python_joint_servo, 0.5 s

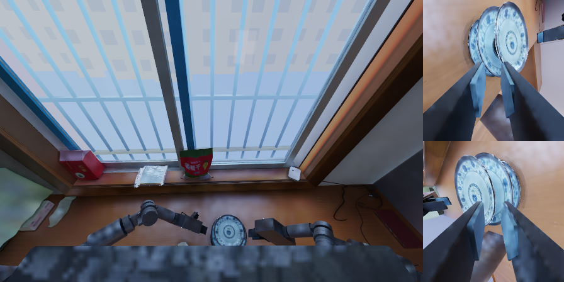R joints 106 -58 23 102 44 -40 -113, 263 -190 134, 14 65 -75, -17 -73 -66, 18. L joints -94 -87 145 -89 -40 56 -21, 285 38 126, -7 -73 -68, -36 -62 70, 17. Torso joints 148. Base. Camera 71 2 880, 74 -1 -68, 0 -100 1
right.servo_j([1.857, -1.005, 0.399, 1.774, 0.769, -0.691, -1.977])
right.gripper.move(0.018)
left.servo_j([-1.647, -1.523, 2.538, -1.552, -0.702, 0.972, -0.362])
left.gripper.move(0.017)
torso.move(0.148)
base.move(0.000, 0.000, 0.000)

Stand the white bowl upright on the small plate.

right.servo_j([1.853, -0.927, 0.427, 1.870, 0.795, -0.720, -1.969])
right.gripper.move(0.017)
left.servo_j([-1.587, -1.300, 2.564, -1.667, -0.793, 0.878, 0.321])
left.gripper.move(0.058)
